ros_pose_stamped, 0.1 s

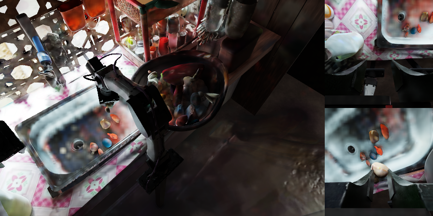R 354 -228 135, 39 -8 -92, -46 -88 -11, 29. L 280 152 311, 45 0 -90, 0 -100 0, 59. Camera -199 -4 941, 38 -39 -84, -70 -71 2
right_pose: {position: {x: 0.3541, y: -0.2283, z: 0.1348}, orientation: {x: -0.949, y: 0.242, z: -0.202, w: 0.008}}
right_gripper: {position: 0.0290}
left_pose: {position: {x: 0.2799, y: 0.1518, z: 0.3106}, orientation: {x: 0.973, y: -0.002, z: 0.229, w: 0.002}}
left_gripper: {position: 0.0589}

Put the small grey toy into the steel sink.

right_pose: {position: {x: 0.3686, y: -0.2214, z: 0.0488}, orientation: {x: -0.965, y: 0.190, z: -0.177, w: 0.022}}
right_gripper: {position: 0.0222}
left_pose: {position: {x: 0.2797, y: 0.1518, z: 0.3106}, orientation: {x: 0.974, y: -0.002, z: 0.228, w: 0.002}}
left_gripper: {position: 0.0580}
